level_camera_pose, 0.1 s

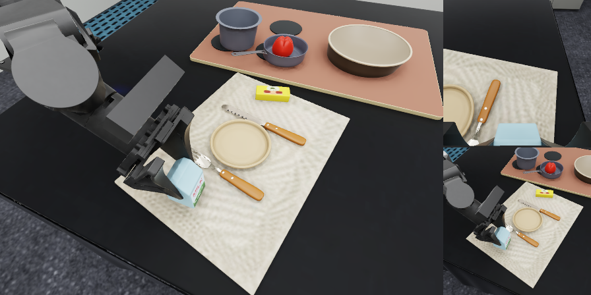R -66 309 159, 74 61 -30, -38 1 -93, 43. Camera 374, -2 81 58, 100 2 0
R483577290574561470462501407043

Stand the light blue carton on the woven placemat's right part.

R483579286571561465456500410000
